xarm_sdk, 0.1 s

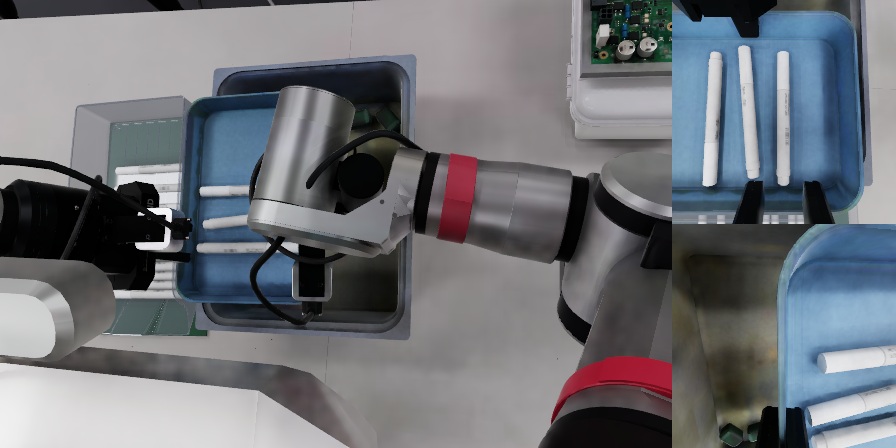R 240 32 154, -1 23 -97, -4 97 23, 2. L 194 189 206, 2 -46 -89, -100 -6 0, 24. Camera 134 -186 856, 13 26 -96, 7 -96 -26
right.set_servo_cartesian([239.9, 31.5, 154.1, 166.7, -0.1, -177.5])
right.set_gripper_position(24)
left.set_servo_cartesian([194.3, 188.5, 206.2, 179.8, -27.1, -86.6])
left.set_gripper_position(230)

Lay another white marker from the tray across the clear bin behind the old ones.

right.set_servo_cartesian([239.7, 31.3, 154.0, 166.8, -0.2, -177.4])
right.set_gripper_position(0)
left.set_servo_cartesian([191.5, 163.7, 211.4, 180.1, -27.7, -87.4])
left.set_gripper_position(234)
